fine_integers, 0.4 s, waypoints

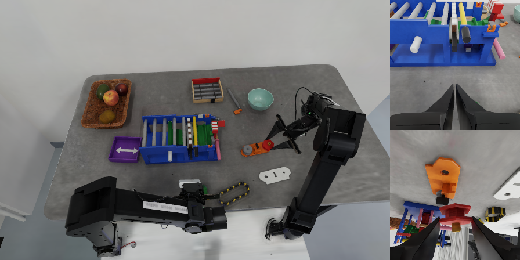R 309 -306 84, -7 70 -71, -97 -21 -11, 41. L 165 19 107, 87 -2 -49, -2 -100 -1, 0. Camera -134 23 865, 57 -4 -82, -8 -100 -1
30948,-30644,8355,-19652,15194,7050,4131,16545,1942,10718,27044,-367,15853,0

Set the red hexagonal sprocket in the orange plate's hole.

30707,-31159,6819,-19069,16282,7826,0,16536,1937,10724,27046,-376,15845,0
